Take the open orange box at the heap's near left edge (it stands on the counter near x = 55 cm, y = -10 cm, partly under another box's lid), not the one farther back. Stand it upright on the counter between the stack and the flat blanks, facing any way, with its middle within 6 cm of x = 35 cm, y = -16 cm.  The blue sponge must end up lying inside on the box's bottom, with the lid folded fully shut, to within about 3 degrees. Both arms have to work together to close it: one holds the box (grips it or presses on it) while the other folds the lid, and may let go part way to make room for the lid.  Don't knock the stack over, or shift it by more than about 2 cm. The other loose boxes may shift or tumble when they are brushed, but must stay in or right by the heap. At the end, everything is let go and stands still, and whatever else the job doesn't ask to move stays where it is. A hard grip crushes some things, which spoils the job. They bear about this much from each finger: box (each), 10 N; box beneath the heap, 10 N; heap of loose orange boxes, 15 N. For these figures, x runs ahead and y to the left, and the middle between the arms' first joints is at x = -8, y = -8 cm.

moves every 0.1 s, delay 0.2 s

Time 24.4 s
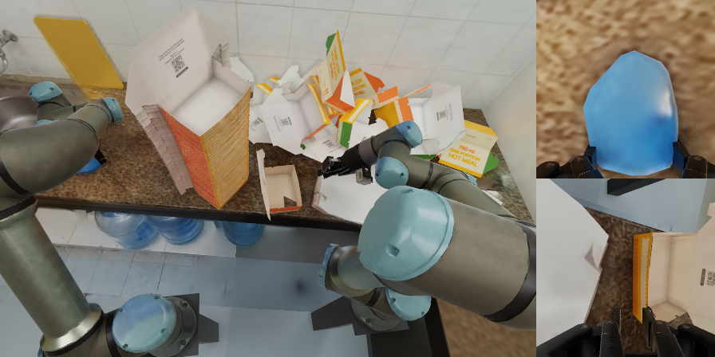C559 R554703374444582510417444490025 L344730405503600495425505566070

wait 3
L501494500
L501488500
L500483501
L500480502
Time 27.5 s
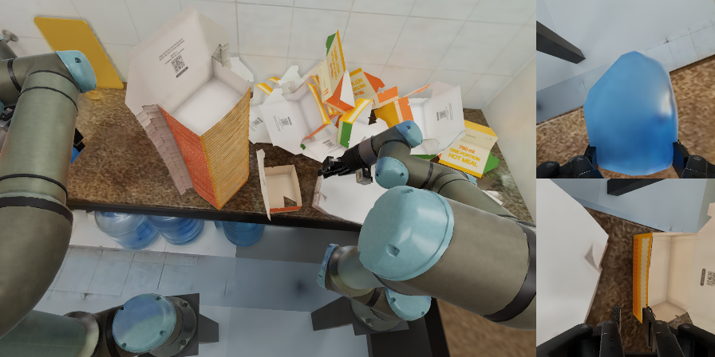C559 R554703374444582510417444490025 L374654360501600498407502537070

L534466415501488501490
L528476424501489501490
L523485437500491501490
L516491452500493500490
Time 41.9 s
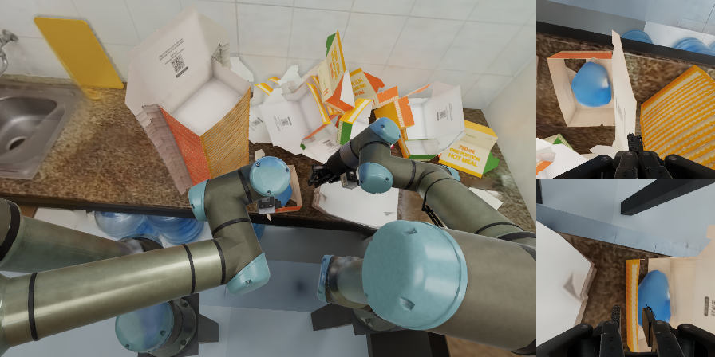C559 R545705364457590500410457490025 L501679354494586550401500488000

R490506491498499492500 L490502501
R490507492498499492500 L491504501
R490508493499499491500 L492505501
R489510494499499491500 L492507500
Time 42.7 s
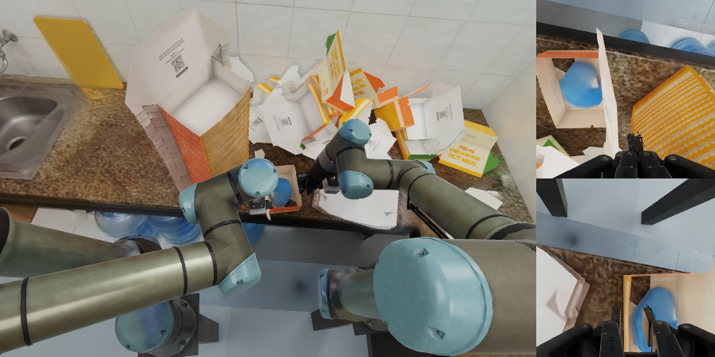C559 R539709360473596498404473489025 L496681355494586550401500488000

R495507499500500493500 L499507500
R496507500500500495500 L499507499
R498508501501500496500 L500507500
R498508501501500496500 L499506499
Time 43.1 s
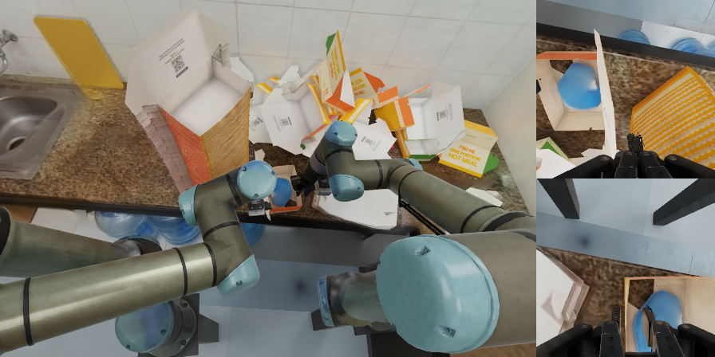C559 R537712359482598498402482489025 L496683355494586550401501488000

R498508500500500496500 L500506500
R499507499500500497500 L499505499
R499506500500500497500 L500505500
R499505500 L500504499
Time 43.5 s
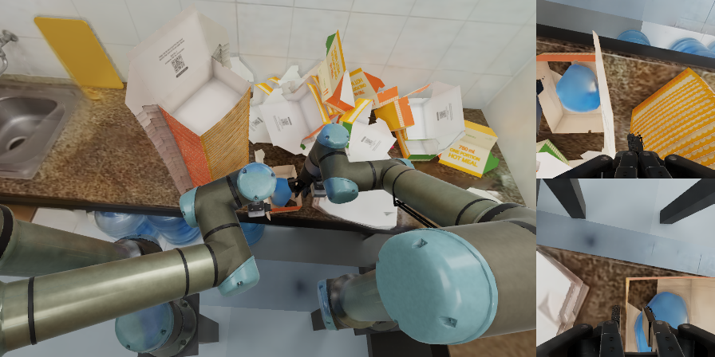C559 R536715359486599498402486488025 L495685355494586550401501488000

R499506499 L500504500
R500505500 L500504500
R500505499 L500504500
R500504500 L500503499
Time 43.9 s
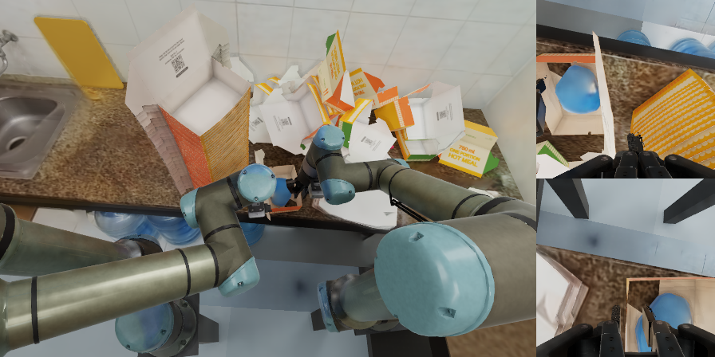C559 R536717359488599499401488488025 L496686355494586550401501488000

R500504500 L499503499
R500503500 L500503499
R500503499 L500503500
R499503499 L500503500
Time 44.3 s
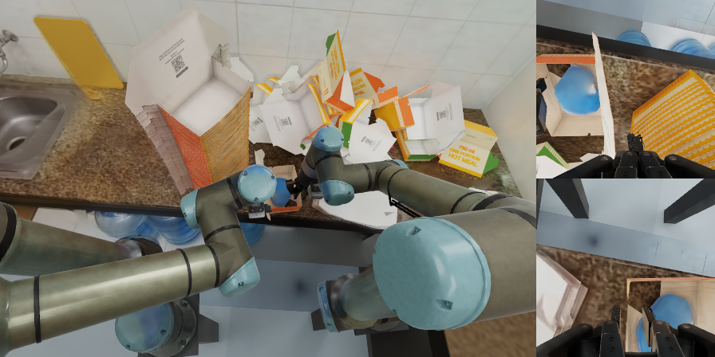C559 R536718359488599499401488488025 L495687355494586550401501488000

R499504499 L500502500
R500504500 L499502500
R500503500 L500503500
R500503500 L500503500
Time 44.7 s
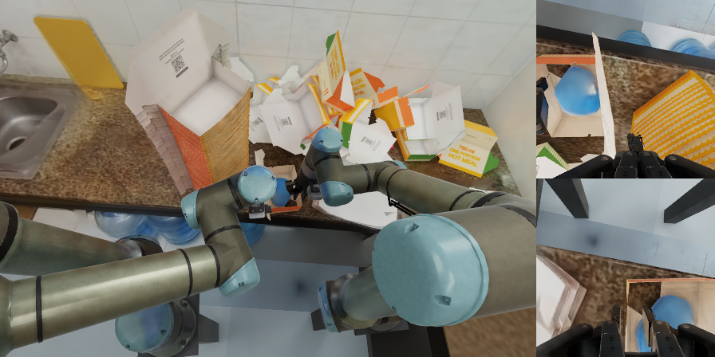C559 R536719359488599499401488488025 L496687355494586550401500488000

R500503499 L500503499
R500504499 L500502499
R500503499 L500502499
R500502500
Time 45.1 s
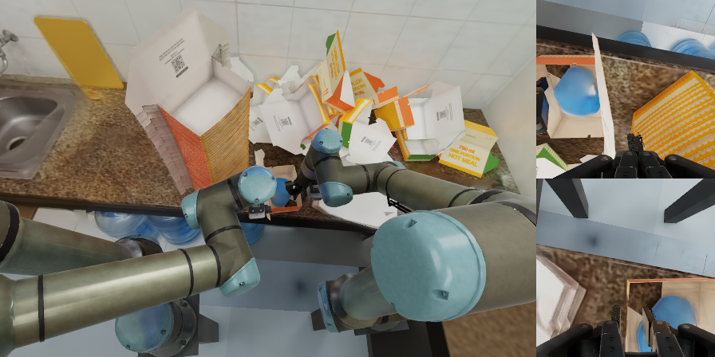C559 R536720359488599499401488488025 L496688355494586550401500488000

hold
hold
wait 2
R500500499500500500479 L503500501
R500500499500500500479 L506500501
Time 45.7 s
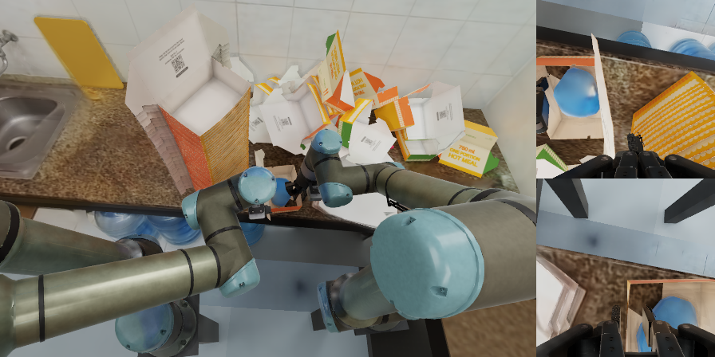C559 R536721359488599498401488488025 L496688355494587550401500488000

R500500499500500500480 L511499502
L515498502500500498500
L517497503500500497500
L518497502500500496500
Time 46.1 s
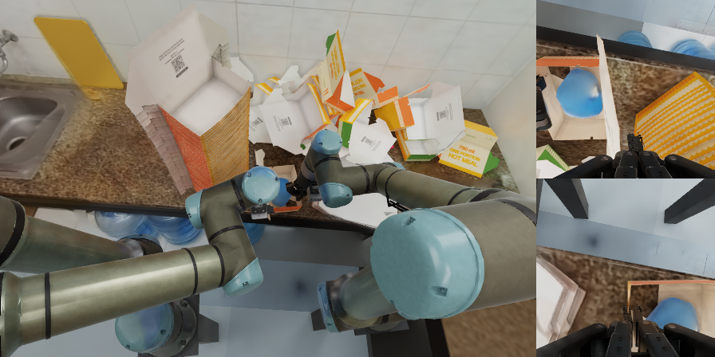C559 R536721359488599498401488489003 L499688355494587550401500488000

L518498502501500496500
L517499502501500495500
L515500502501500495500
L513501502500500496500
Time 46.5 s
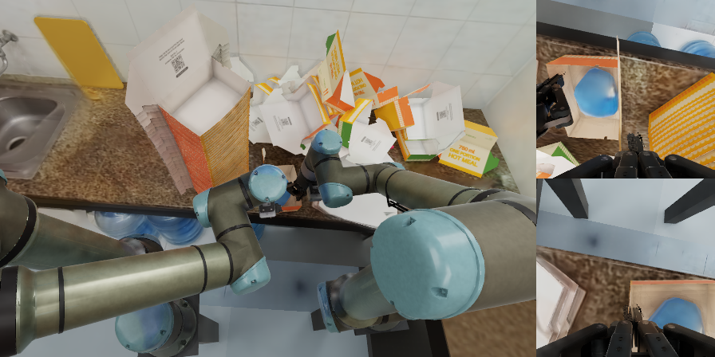C559 R536721359488599498401488488003 L505688356499586550401506488000

L508501502
L508501501500500498500
L508500502501500497500
L510501502501500496500
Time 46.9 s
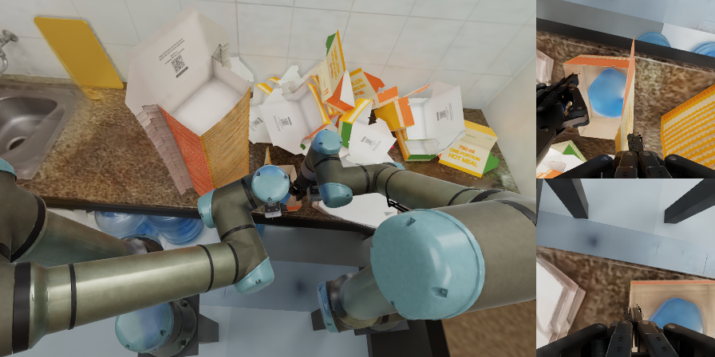C559 R536721359488599498401488488003 L508688357502586550401509488000

L509502501501500497500
L508501501
L507501501500500498500
L505500501
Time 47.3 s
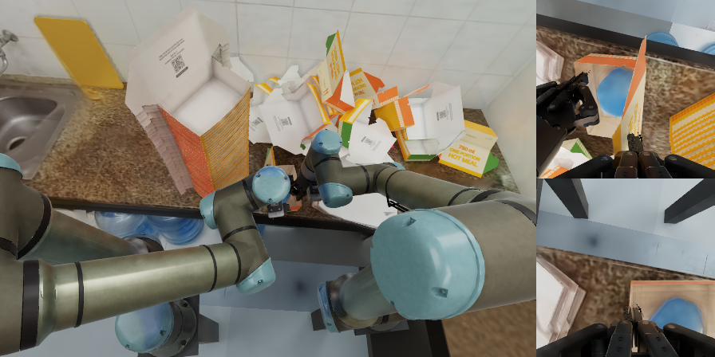C559 R536721359488599498401488488003 L512689357506586551402514488000

L505501501500500498500
L504502501500500499500
L505502501500500498500
L504501500
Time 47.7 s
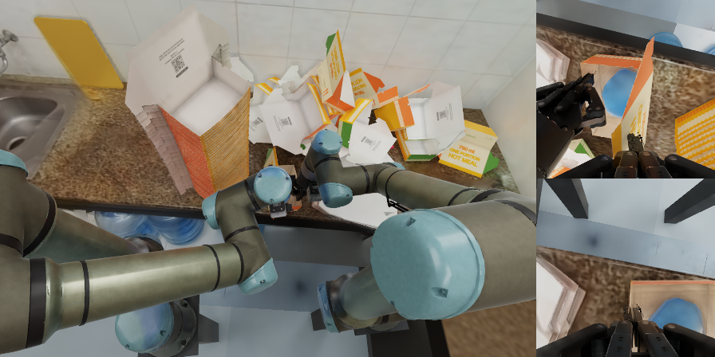C559 R536721359488599498401488488003 L514689357507586551402516488000

L503501501
L503501501501500499500
L504501501
L503501501
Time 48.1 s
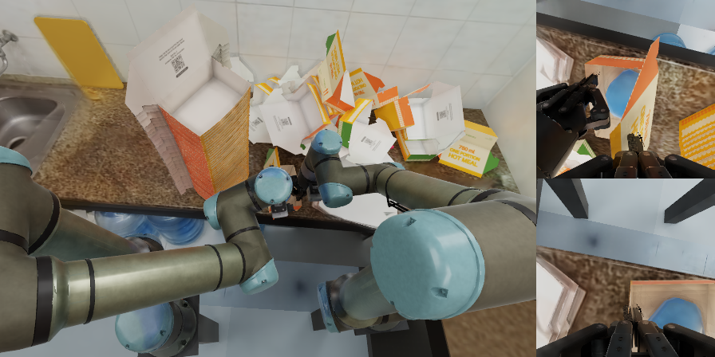C559 R536721359488599498401488488003 L515690357509585551402517488000

L502501501500500499500
L502500501
L503500500
L502501501500500499500
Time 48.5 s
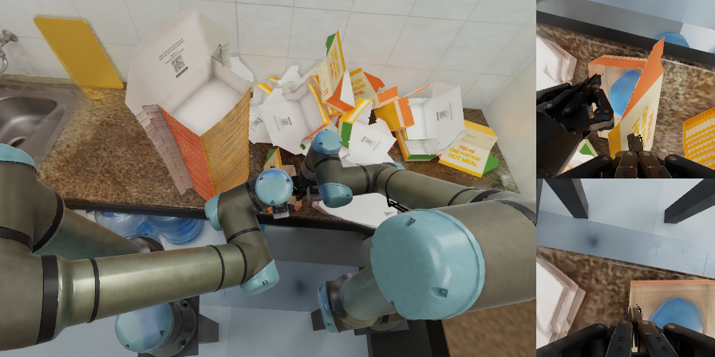C559 R536721359488599498401488488003 L516690357510585552402519489000

L503501501
L503500501
L502501500
L503500500500500499500
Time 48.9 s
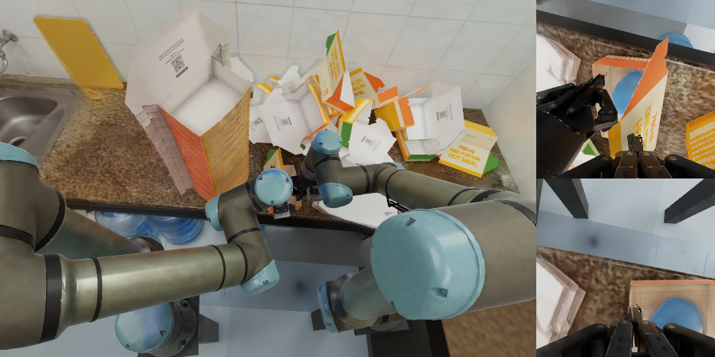C559 R536721359488599498401488488003 L517691358511585552403519489000

L503500501
L502500501
hold
hold
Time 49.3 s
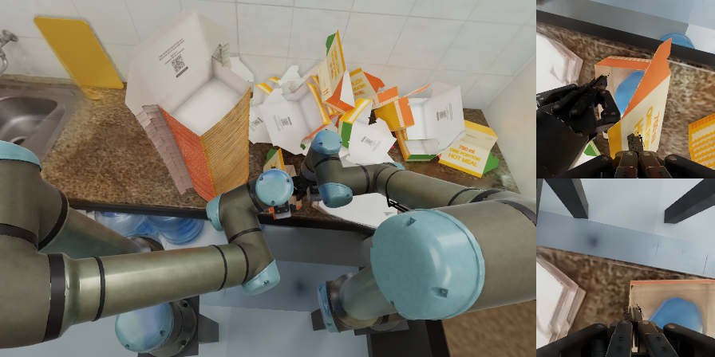C559 R536721359488599498401488488003 L518691358512585552403520489000

hold
R497499500499500508514 L502500501
R494497500498500516513 L504501501
R496496500497500522512 L508504502
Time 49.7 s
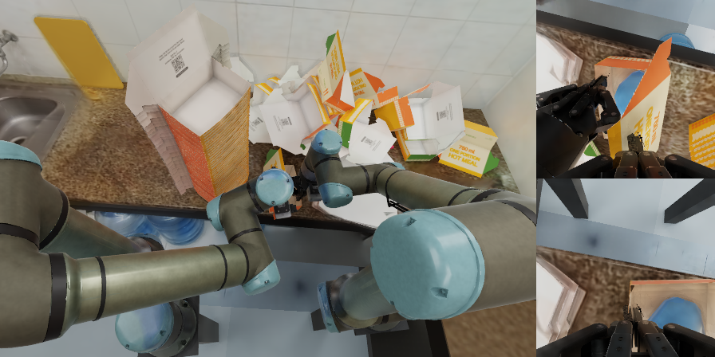C559 R535721359486599498402486488004 L518691358512585552403520489000

R498497500497500522500 L510505501
R501498500498500521500 L513508502
R500498500498500520500 L513508501
R500498500499500514500 L510507502
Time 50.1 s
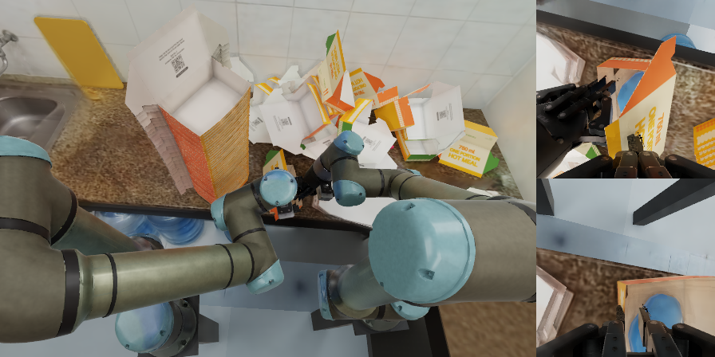C559 R534719359460591495409459489017 L521693358512585551403520489000

R500498500498500513500 L509507501
R500499500498500514500 L510509502
R501499500498500515500 L510509501500500501500
R504495500499500510500 L509509501500500503500
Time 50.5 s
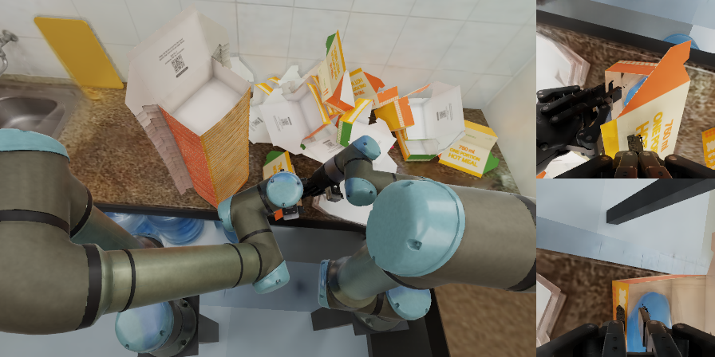C559 R534718359444582493418443490017 L524696359512585551403520489000

R508491500499500505500 L508509501500500504500
R511488502499500503500 L508511501500500505500
R507491502 L506507501500500503500
R509494502 L505507500500500503500
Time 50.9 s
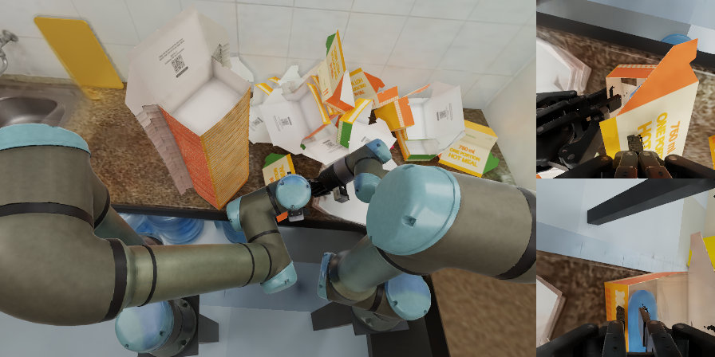C559 R536716359436576492424435491017 L527700359508585551402516489000

R512496502 L504508500500500504500
R517497503 L506511501499500505500
R515497503 L505511501499500504500
R510498502 L504507501
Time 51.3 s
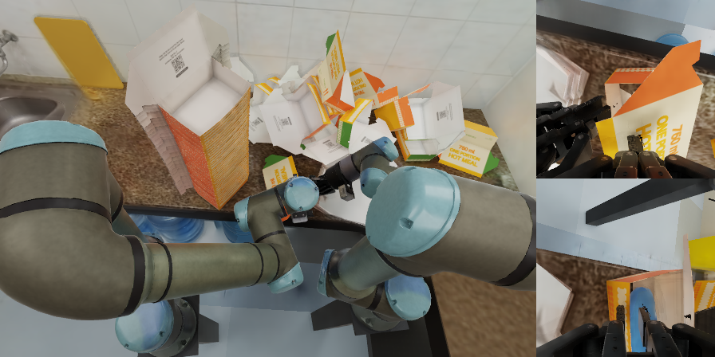C559 R540714359435576492425435491017 L529703359504586551401511489000

R509496502 L502506500500500502500
R509496502 L503506500500500503500
R511495502 L502507500500500503500
R510496502 L502506500500500503500
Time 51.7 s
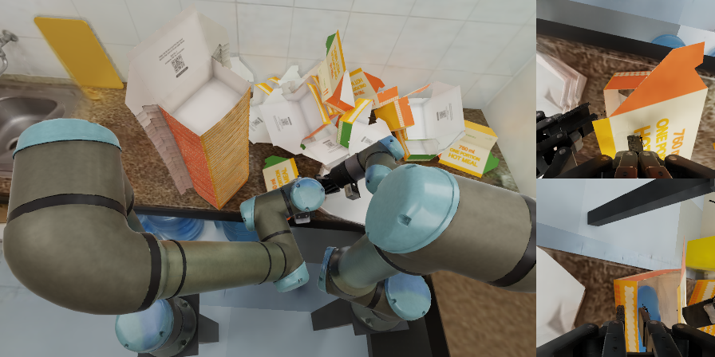C559 R544713360435576492425435491017 L530706359501586550401508488000

R509496502 L502505500
R508497502 L502505500500500502500
R507497502 L502505501
R506497502 L502504501500500502500
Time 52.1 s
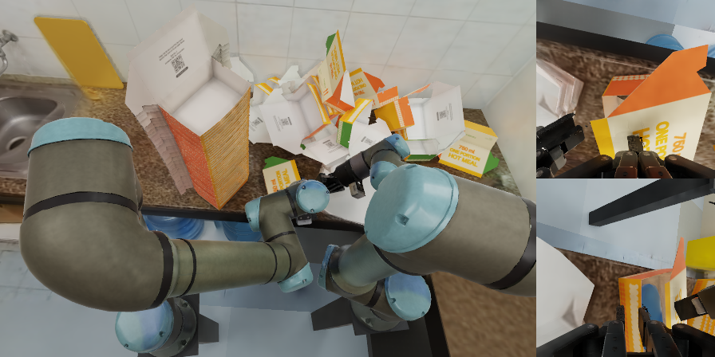C559 R547712360435576492425435491017 L530708359499587550401505488000

R504497501 L501503500
R504498501 L501503500
R504498501 L500503500
R505497501 L500504500500500501500
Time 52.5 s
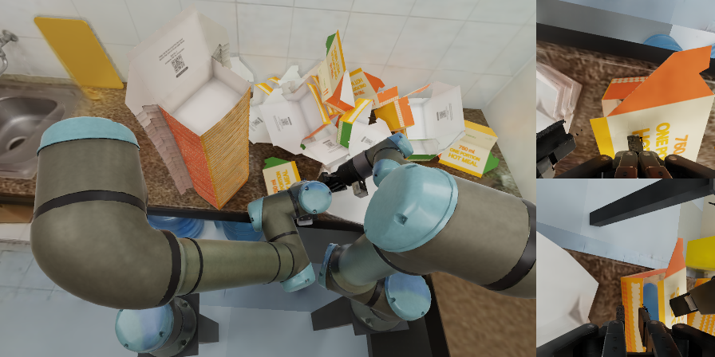C559 R549711360435576492425435491017 L531709359497587550401503488000

R504497501 L500504500
R504497501 L500504500
R503498502 L501503500
R503498501 L500502500500500501500
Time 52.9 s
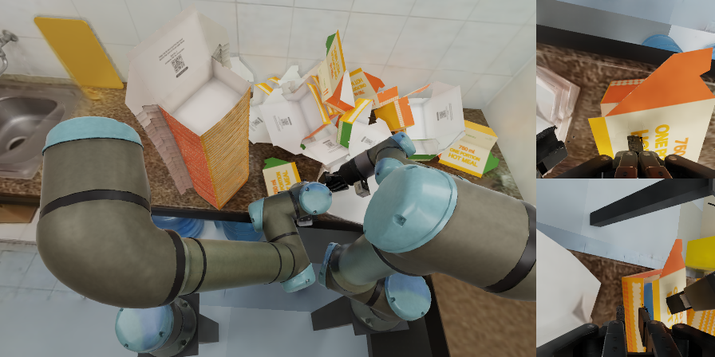C559 R550710361435576492425435491017 L531711359496587550401502488000

R503498501 L500503500
R503498501 L500503500
R503498501 L501502500
R503498501 L501502500
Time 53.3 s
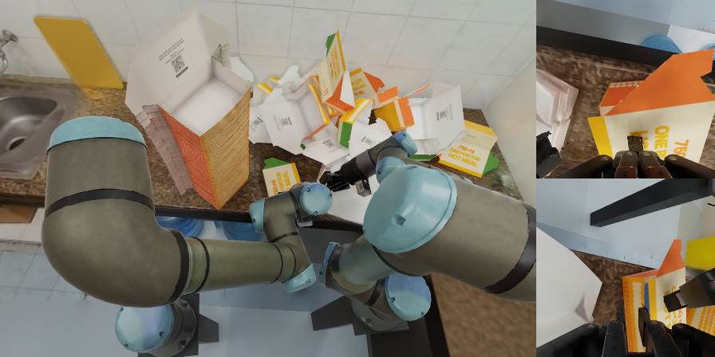C559 R551710361435576492425435491017 L531712359495587550401501488000

R503498501 L500502500500500501500
R503498501 L500503500
R503498501 L500503500
R504498501 L501503500
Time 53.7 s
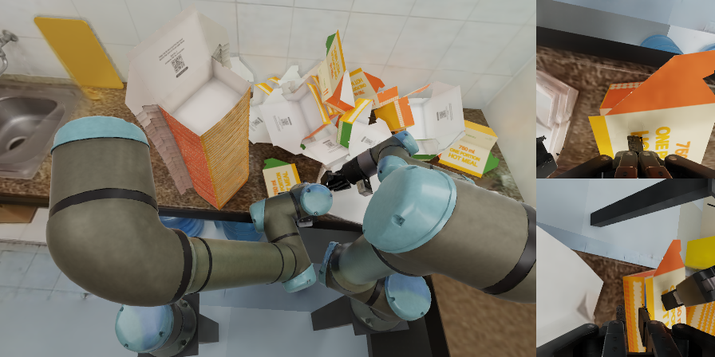C559 R551709361435576492425435491017 L531713359495587549401501488000

R503498501
R502499501
hold
hold
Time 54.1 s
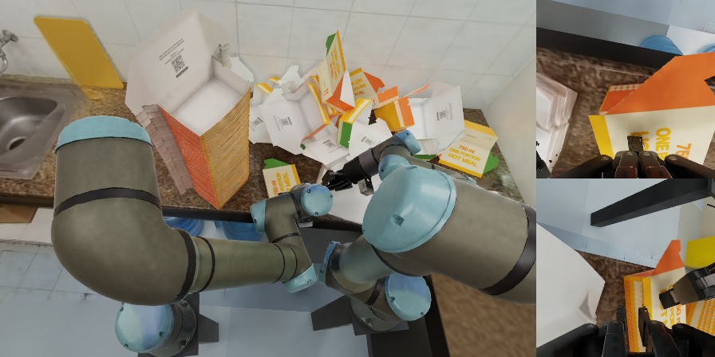C559 R552709361435576492425435491017 L531714359495587549401501488000

hold
R503494501500500500523 L500494499500500501540
R505489501500500500523 L500488498500500501540
R506484501500500500522 L501482498500500500540
R505484501500500500509 L502482498500500499540
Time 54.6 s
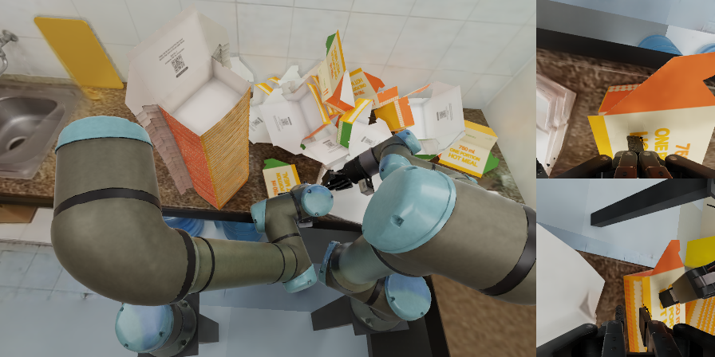C559 R553707361435576492425435491031 L531712359494587549401499488014

R505484501 L502482498500500499533
R505484501 L502482497500500500519
R506484501 L501482497500500500506
R505484501 L501482497
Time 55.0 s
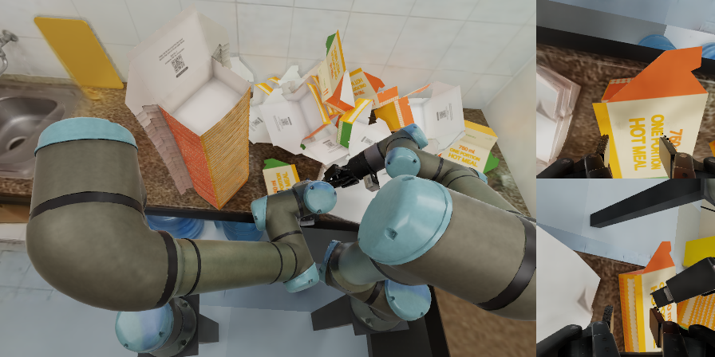C559 R555701361435576492425434491040 L531706358494587549401500488060

R504490500 L501488498
R501496500 L501493499
L501498500
L501498501
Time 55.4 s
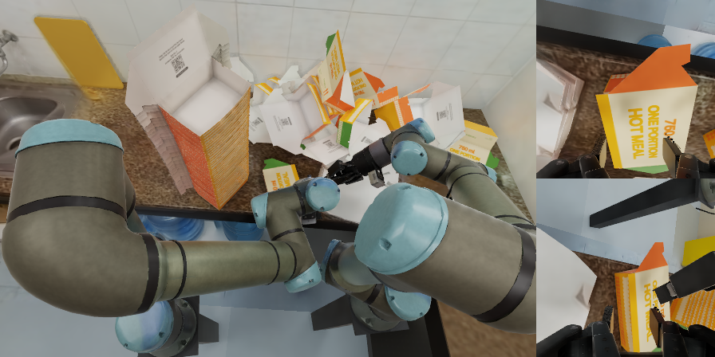C559 R556697361435576492425435491040 L531702357494587549401499488060

hold
hold
hold
hold
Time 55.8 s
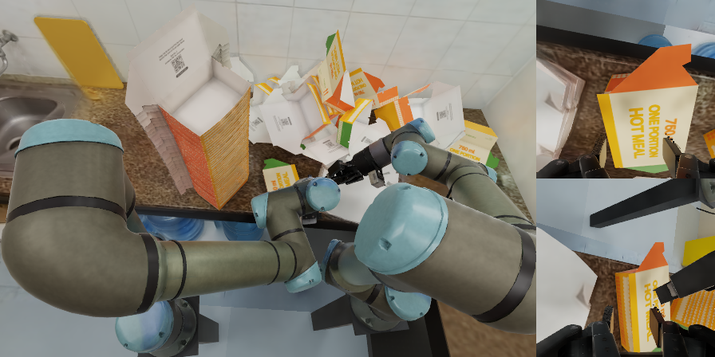C559 R556697362435576492425435491040 L531702357494587549401500488060

hold
hold
hold
hold
